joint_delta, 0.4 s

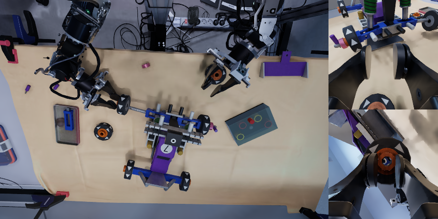R joints 4 5 34 74 82 -29 -79, 318 -169 65, 63 71 -31, -61 21 -76, 24. L joints 28 -23 -9 105 -12 -38 -12, 250 140 132, 79 -61 -4, -61 -79 -1, 29. Camera 120 12 679, 34 -2 -94, -2 100 -2

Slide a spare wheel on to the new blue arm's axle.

R507495515503486497494476 L500500500500500500500501
